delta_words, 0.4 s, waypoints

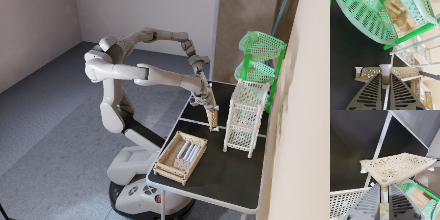R 307 1067 1579, 38 75 55, -8 -57 82, 20. L 301 1067 1875, 39 64 -67, -6 -70 -71, 22. Camera 1253, 0 56 83, 100 0 0

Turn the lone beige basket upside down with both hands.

R left 33 up 2 near 2 cw 3 tipright 12 close 4 L left 19 up 2 near 4 cw 3 tipright 12 close 3
